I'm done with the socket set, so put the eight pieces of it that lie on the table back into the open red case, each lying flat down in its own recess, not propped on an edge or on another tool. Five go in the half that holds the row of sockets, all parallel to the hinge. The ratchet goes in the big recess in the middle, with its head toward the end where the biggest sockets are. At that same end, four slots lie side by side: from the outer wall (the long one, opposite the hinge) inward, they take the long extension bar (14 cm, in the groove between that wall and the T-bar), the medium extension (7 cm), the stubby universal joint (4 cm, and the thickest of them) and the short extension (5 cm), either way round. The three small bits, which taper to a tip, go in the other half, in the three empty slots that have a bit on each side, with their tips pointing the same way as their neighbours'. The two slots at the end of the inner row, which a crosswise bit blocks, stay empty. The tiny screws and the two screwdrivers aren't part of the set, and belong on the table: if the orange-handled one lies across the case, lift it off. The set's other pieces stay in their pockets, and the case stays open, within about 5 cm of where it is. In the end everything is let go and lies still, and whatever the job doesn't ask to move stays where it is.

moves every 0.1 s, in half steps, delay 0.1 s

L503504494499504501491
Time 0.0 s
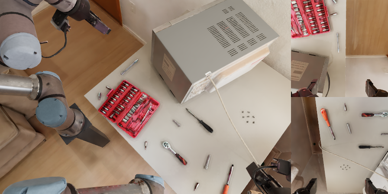C569 R579627242537587531431503573087 L455631376534589531433500574088

L507508490497506503491
L524530464494520508474
L538550442490530512474
L559580408487542518481
L575602385485548522483
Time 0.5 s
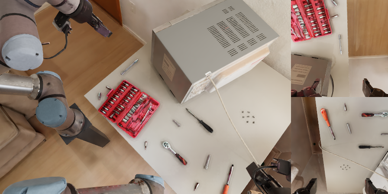C569 R579627242537587531431503573087 L458635371533591525440500580067

L587618365485552525500
L595626353486554526500
L598630347488556528500
L599632346489556529500
L601632344491558528500
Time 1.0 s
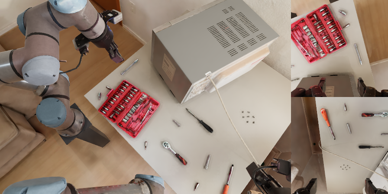C569 R579627242537587531431503573087 L470651353526596512461499592062

L602632343492558529500
L602632343494558528500
L602634343495556530500
L599634346498556530500
L599634349499556528500
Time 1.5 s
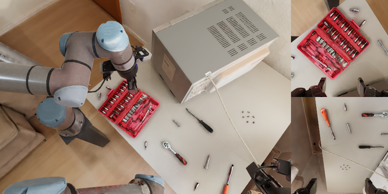C569 R579627242537587531431503573087 L488673327512599501494500600062

L584632368501548524500
L574632386502540520500
L555618418501526513500
L536606444501516507500
L519582468500508503500
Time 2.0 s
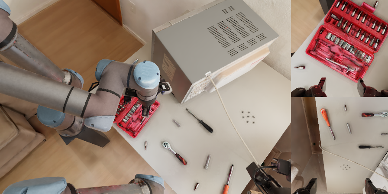C569 R579627242537587531431503573087 L499692310501600500515500599062

L510558482
L506536492
L503520494
L503510497
L501504499
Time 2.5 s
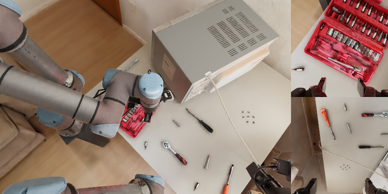C569 R579627242537587531431503573087 L500699308500600500516500599062

hold
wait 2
L504504493500504500491
L509506489500508500491
L527516461500522500475
L546524435500534500475
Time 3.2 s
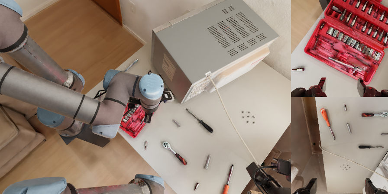C569 R579627242537587531431503573087 L500700307500600500518500598055

L572536399500546500482
L593548371500554500483
L606556350500558500495
L616562338500560500500
L619566332500562500500
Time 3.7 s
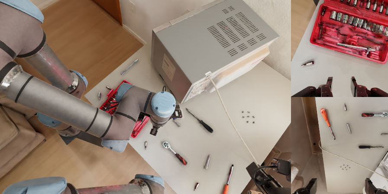C569 R579627242537587531431503573087 L511705293500600500540500592037

L619568332500562500500
L605568352500552500500
L590568371500544500500
L564562407500530500500
L541546439500518500500
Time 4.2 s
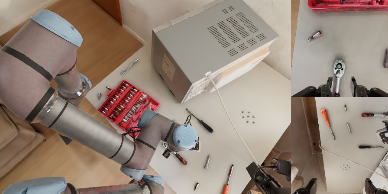C569 R579627242537587531431503573087 L529717268500600500566500575036

L524528467500510500500
L513516482
L506506492
L504502496
hold
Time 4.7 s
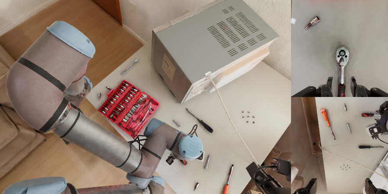C569 R579627242537587531431503573087 L531720264500600500569500572036

hold
hold
hold
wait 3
L496510504493498493500
L493522507486498485500
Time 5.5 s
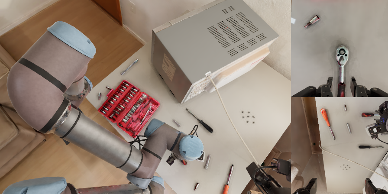C569 R579627242537587531431503573087 L532720264500600500569500572036

L490534510479496478500
L490542512475496474500
L491536511479498478490
L494530508486498485490
L496518507492500491485
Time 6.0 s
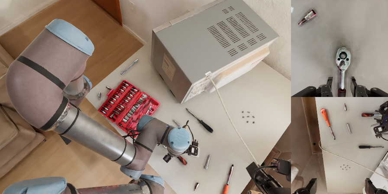C569 R579627242537587531431503573087 L530726265511599490568500573036

L498510504496498496485
L497508503499500499472
L497504503499500499475
L499504501500500500478
L499502501500500500480
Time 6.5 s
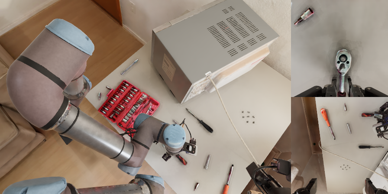C569 R579627242537587531431503573087 L530727265513598488568500573010

L499502501500500500490
L499502501500500500490
L499502501500500500490
hold
hold
hold
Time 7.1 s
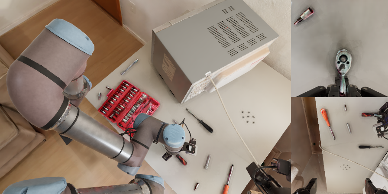C569 R579627242537587531431503573087 L530727265513598488568500573010

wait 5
L499494501
L499488501
L497460506501496501490
L496432507501492501490
L481416529500462500490
L465410550500434500490
L435428586500402500490
L409452619500378500490
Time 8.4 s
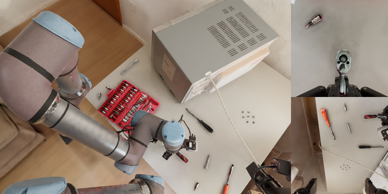C569 R579627242537587531431503573087 L528717269515598490554500584010

L388470644500362500490
L374484660500354500490
L366492670501348501490
L362496674501346501490
L362500674501346501490
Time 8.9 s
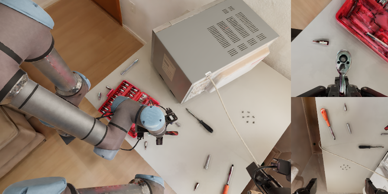C569 R579627242537587531431503573087 L510713292517599503483500599010

L363502673503348500490
L380514649501370499490
L396526629501394499490
L424538591501428499490
L449546562500456500490
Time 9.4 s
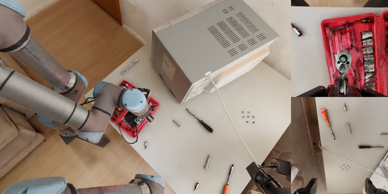C569 R579627242537588531431503573087 L492715314511599513424500566010

L471540536500476500490
L487530518500488500490
L493520510
L498512504
L500506503
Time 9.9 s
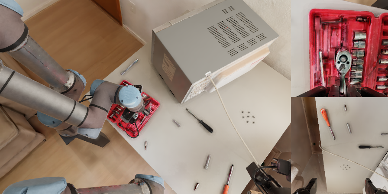C569 R579627242537588531431503573087 L488721319509599514418499558010

hold
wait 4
L501502501
L500510500
L500516500
L500518500
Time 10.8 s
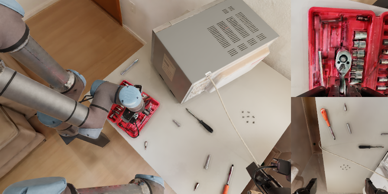C569 R579627242537588531431503573087 L489721319509599514418499557010

L500518500
L500512500
L500508500
L500504500500500500514
L499502499500500500507
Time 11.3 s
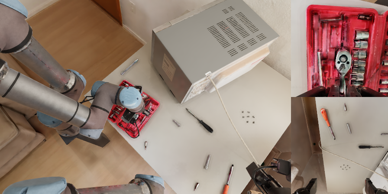C569 R579627242537588531431503573087 L489723319509598514418499557010

L499494499500500500507
L499486499500500500507
R496506501499508501491 L499450499
R490510504497514503491 L499416499
R467534512496540507474 L491368505501500501517
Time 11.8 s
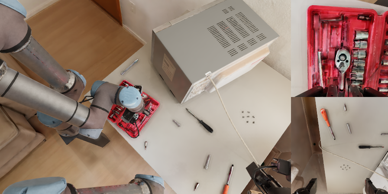C569 R579627242537588531433503574087 L489721319510598514418500557017

R446556518494564511474 L483330514501500501517
R416586527492586515462 L454302535500500500535
R391608536492602518466 L429284556500500500535
R374624542492610521465 L399276579500502500540
R363636547495616521473 L377272594500502500536
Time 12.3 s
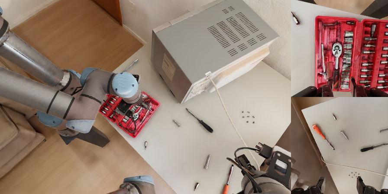C569 R568638246538592513464501593051 L484693323510598515418500557046

R354646550497620523483 L361270604500502500540
R346652552498626524490 L353270609500500500535
R337660555502630526500 L348274613500500500523
R330666556505634526500 L345280613500500500518
R326670557508638526500 L345310613500500500506
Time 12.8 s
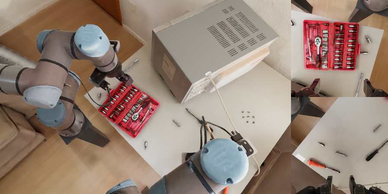C569 R549657253528596495518500598034 L464659340510598515418500557087

R321674558511642526500 L345340613
R317676560513644523500 L345388613
R316678561516644523500 L347428612
R319676561519644520500 L347458612
R319676561522642518500 L347478612
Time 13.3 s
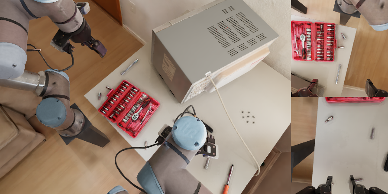C569 R527679261511599489573500569034 L442640358510598515418500557087

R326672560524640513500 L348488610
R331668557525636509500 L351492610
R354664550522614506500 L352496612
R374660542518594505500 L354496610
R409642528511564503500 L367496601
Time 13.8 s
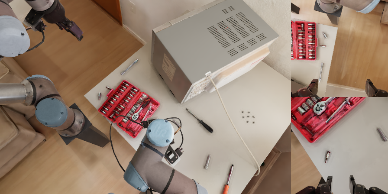C569 R503704270501600497600499510034 L420639375510598515418500557087

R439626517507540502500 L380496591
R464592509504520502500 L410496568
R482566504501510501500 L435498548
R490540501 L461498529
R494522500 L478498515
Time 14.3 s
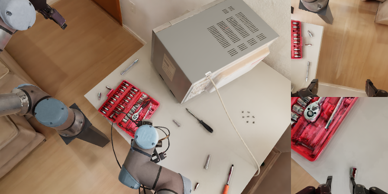C569 R496719272500600500600500493034 L406639386510598515418500557087

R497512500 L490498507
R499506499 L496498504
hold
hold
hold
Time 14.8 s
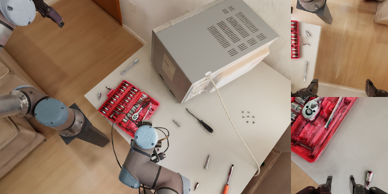C569 R496721272499600500600501493034 L403638387510598515418500557087

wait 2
R513500499500504500500
R527500499500510500500
R567512495501522499500
R603524493501536499500
R605538492501536499495
R596548491500532500495
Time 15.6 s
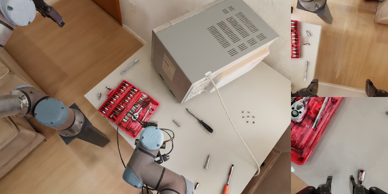C569 R504723272500600501598500483034 L404638387510598515418500557087

R568544493499522499490
R543536496499514499490
R523524498499508499488
R511514498500504500490
R504506499500502500473
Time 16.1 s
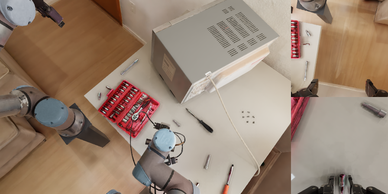C569 R512728271500600500596500474025 L404638387510598515418500557087

R503502500500500500475
R500500500500500500478
R500500500500500500480
R500500500500500500490
R500500500500500500491
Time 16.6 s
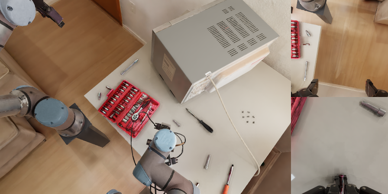C569 R513729271500600500596500473009 L404638387510598515418500557087

R500500500500500500491
R500492500
R500486500
R498458504500504500491
R497430508500508500491
R479416533500536500491
R462410555500562500491
R429430597500592500491
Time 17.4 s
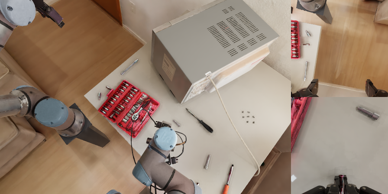C569 R511721273500600500594500465009 L403638387510598515418500557087

R404450632500614500491
R382470661500630500491
R366484681500638500491
R354492695500646500491
R345496706500652500491
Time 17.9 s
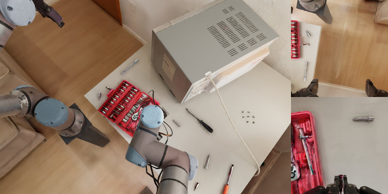C569 R498714293500600500559500420009 L403638387510598515418500557087

R337498717500658500491
R329500724500664500491
R326504730500668500491
R322510731500672500491
R337524712500654500491
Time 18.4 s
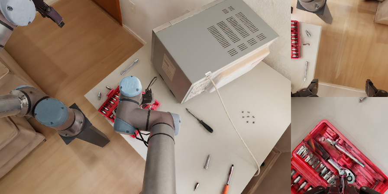C569 R479714319500600500496500400009 L403638387510598515418500557087

R352540690500636500491
R383552647500602500491
R415562605500570500491
R447554561500540500491
R472542532500520500491
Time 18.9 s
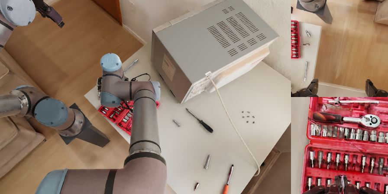C569 R461720342500600500444500417009 L403638387510598515418500557087

R485526517500508500491
R493514507
R496506504
R497502503
hold
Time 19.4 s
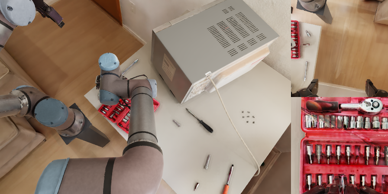C569 R460724344500600500441500419009 L403638387510598515418500557087

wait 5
R500502500
R499506499
R499506499
R499504499
R500504497500500500514
R500504497500500500506
R500496497500500500506
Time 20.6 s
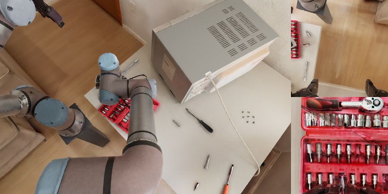C569 R459724344500600501441500419009 L403638387510598515418500557087

R501486499500500500506
R503462497500498500508
R506440495500496500500
R529434478500478500521
R552438462500464500521
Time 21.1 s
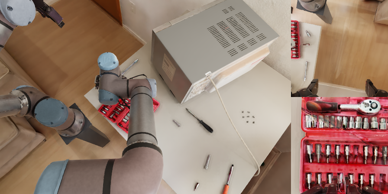C569 R460720343500600500443500418017 L403638387510598515418500557087

R593454429500444500518
R625472399500432500516
R652484376500422500507
R668490363500418500500
R678494354500414500500
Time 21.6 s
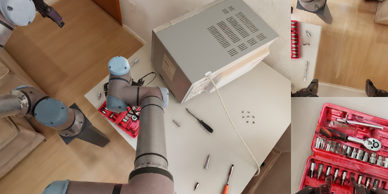C569 R476715330500600500472500404036 L403638387510598515418500557087

R683496350500414500500
R684496348500412500500
R684498345500412500500
R684498345500412500500
R684498345501414501500
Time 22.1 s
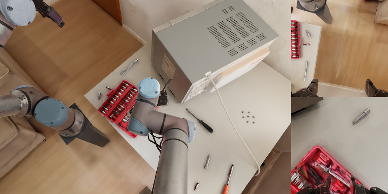C569 R504715307500600499517500401036 L403638387510598515418500557087

R684498345503414500500
R683498347503414500500
R683498347501414499500
R683498347501412499500
R684498345500412500500
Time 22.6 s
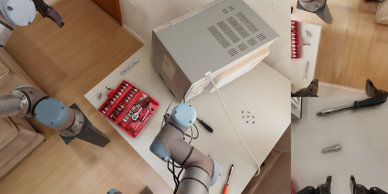C569 R530715287499600500555500416036 L403638387510598515418500557087

R683498344500412500500
R680500347500414500500
R677502347500414500500
R655514367500428500500
R633526385500440500500
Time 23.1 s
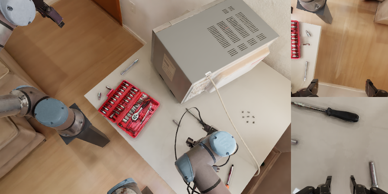C569 R557715264499600500586500449036 L403638387510598515418500557087

R594538419500460500500
R561546445500476500500
R535540467500486500500
R519532482500494500500
R510522490
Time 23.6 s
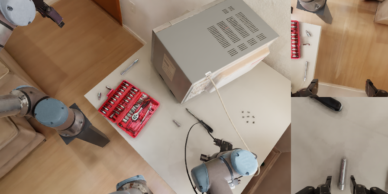C569 R571721252499600500595500469036 L403638387510598515418500557087

R504512496
R503506497
hold
hold
hold
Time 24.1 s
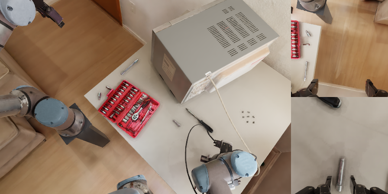C569 R572722251499600500595500469036 L404638387510598515418500557087

hold
R497510491500506500500
R493520484500512500500
R489532477500518500494
R485540473500522500494
R488536478500518500486
R491530484500512500486
R495518491500508500484
